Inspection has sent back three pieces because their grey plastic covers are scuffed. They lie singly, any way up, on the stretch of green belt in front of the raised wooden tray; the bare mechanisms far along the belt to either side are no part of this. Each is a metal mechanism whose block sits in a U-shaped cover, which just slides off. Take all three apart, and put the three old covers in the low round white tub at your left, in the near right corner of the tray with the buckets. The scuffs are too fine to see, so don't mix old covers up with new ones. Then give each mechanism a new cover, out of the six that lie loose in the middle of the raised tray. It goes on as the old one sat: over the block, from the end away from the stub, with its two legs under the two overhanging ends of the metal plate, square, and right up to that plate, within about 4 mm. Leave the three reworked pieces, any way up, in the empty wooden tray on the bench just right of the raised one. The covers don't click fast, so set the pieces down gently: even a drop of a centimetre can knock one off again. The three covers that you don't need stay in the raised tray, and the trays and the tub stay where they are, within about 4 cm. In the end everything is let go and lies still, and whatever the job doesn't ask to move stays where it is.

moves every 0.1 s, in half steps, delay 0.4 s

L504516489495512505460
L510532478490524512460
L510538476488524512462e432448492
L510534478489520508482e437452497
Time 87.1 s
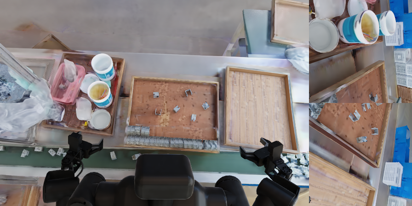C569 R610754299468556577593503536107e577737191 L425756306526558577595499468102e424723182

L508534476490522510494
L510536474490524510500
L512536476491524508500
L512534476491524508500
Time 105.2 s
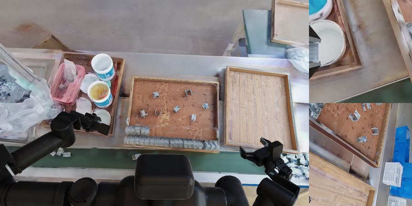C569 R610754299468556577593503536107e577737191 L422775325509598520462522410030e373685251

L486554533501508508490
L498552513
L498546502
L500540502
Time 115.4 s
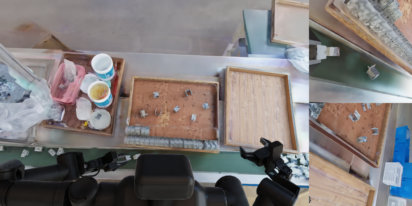C569 R610754299468556577593503536107e577737191 L456790279569568524532501405021e372687240

L450492525506506511500
L462490537506504511500
L475494541505504507500
L478492551506508509500
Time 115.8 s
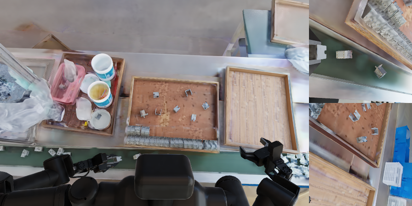C569 R610754299468556577593503536107e577737191 L446788280567570523529504404021e372682232

L476492557506510513500
L480490556508510513500
L484492548508510511500
L480492550508512513500
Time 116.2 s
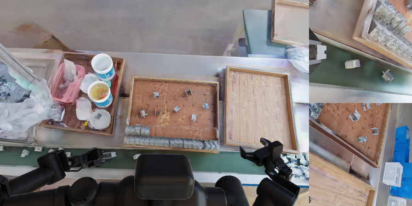C569 R610754299468556577593503536107e577737191 L441787286564574522525507403021e372681231

L478490557509514515500
L479490554507512515500
L482492548506512513500
L480492548509516515500
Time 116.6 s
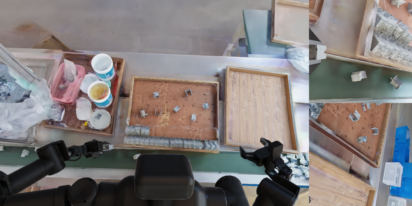C569 R610754299468556577593503536107e577737191 L436785297558579521514515402021e372682235

L477490555509518519500
L479490552507516519500
L482490548507516515500
L480492548507518517500
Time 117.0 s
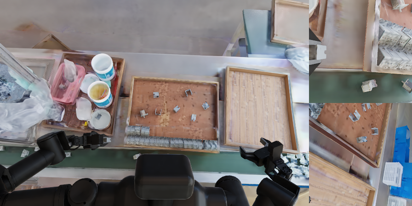C569 R610754299468556577593503536107e577737191 L433784306552583518503520402021e372683239

L479490554508522521500
L483490552505522519500
L484492546505518517500
L478490557504528524500
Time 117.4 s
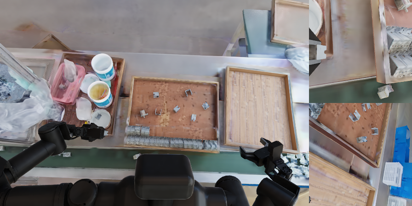C569 R610754299468556577593503536107e577737191 L428783316542590515485524404021e372685245

L472488572505540530500
L479502567506532523500
L488522545503520518500
L495540519500510510500
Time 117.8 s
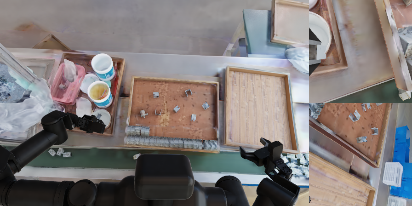C569 R610754299468556577593503536107e577737191 L423781326529595510462521410021e374686255

L503546506
L501546496
L501540496
L500524498
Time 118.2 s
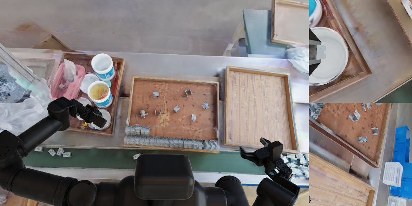C569 R610754299468556577593503536107e577737191 L422785335520597510448519416021e377688264

L499510496
hold
hold
hold
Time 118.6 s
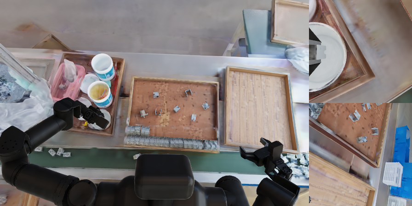C569 R610754299468556577593503536107e577737191 L422792335520598509448518416021e378690267

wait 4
L500500500500500500517
L500500500500500500517
L500500500500500500512
hold
hold
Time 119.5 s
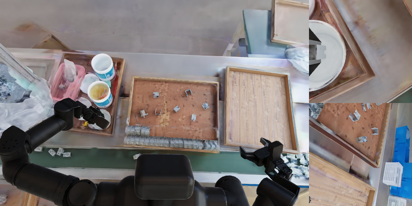C569 R610754299468556577593503536107e577737191 L422792335520598509448518416030e379690268

hold
hold
L498478500
L496456499
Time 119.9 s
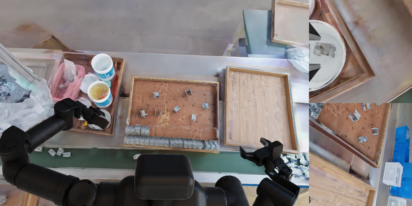C569 R610754299468556577593503536107e577737191 L422792335520598509448518416037e378689267

L499440494
L504436487
L516464463504500497500
L528490440506502497500
L527504436
L523506447500504498500
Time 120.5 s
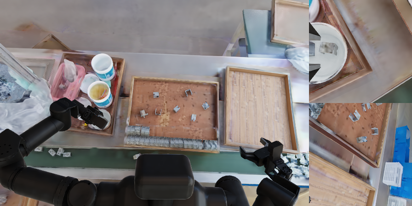C569 R610754299468556577593503536107e577737191 L421783332519598508448517416037e376687261

L522508451504504497500
L523510445504504497500
L521508446502506498500
L519506456502506498500
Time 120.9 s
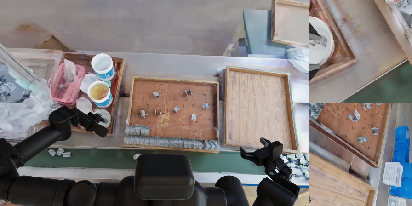C569 R610754299468556577593503536107e577737191 L426782321521597511447520418037e373686253

L520508452506506497500
L524510443508508497500
L523510445504506497500
L519506456504506497500
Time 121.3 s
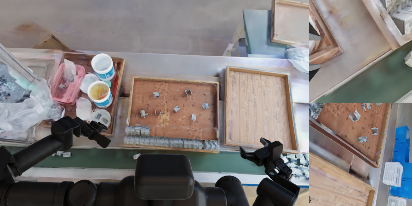C569 R610754299468556577593503536107e577737191 L430783310523596514444525421037e372685246

L520506452508508497500
L524510439509510496500
L522510443506510497500
L518508454504508497500
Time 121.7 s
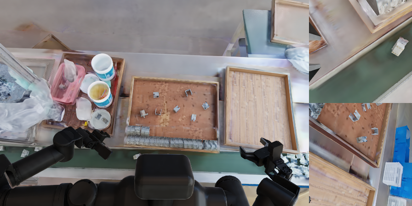C569 R610754299468556577593503536107e577737191 L434785301525595518441530425037e372684239

L520506454510510498500
L522510441512512498500
L522510443508512497500
L516508454506508497500
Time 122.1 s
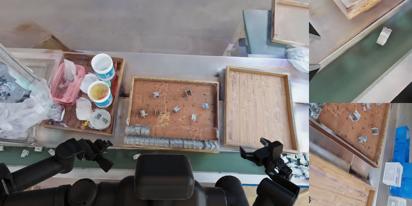C569 R610754299468556577593503536107e577737191 L438786292528594522437535431037e372683234

L529508468513512496500
L544512472518516497500
L548512483514516498500
L546512494509512496500
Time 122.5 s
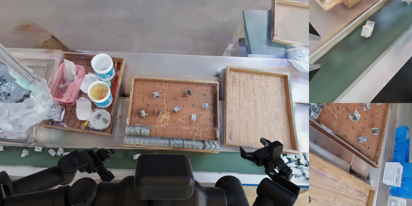C569 R610754299468556577593503536107e577737191 L443788282532590529431543442037e372683232

L559514510518516497500
L573518511524522498500
L563516503520520498500
L543514501514514500500
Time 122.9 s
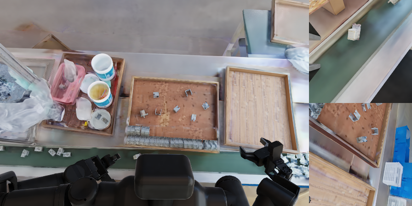C569 R610754299468556577593503536107e577737191 L452790282537585537427551455037e373688240

L518510499504506501500
L505506495
hold
hold
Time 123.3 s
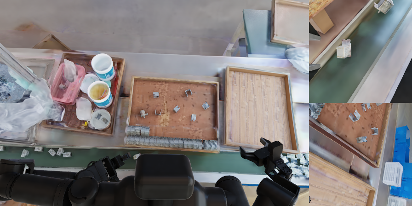C569 R610754299468556577593503536107e577737191 L463792284543579544423557471037e374694250

hold
hold
L509516494500502498505
L517530491499502496505
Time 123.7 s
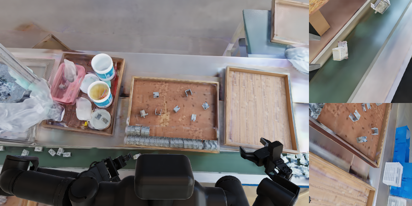C569 R610754299468556577593503536107e577737191 L464793283543580543423557472038e376698255

L521538494
L522536500
L526534508
L524534510
L522528508
L517524507
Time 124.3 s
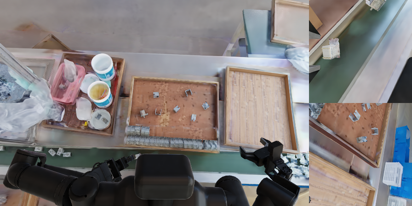C569 R610754299468556577593503536107e577737191 L468800283544579542423557472042e380704261

L511514506
L503504504
hold
hold
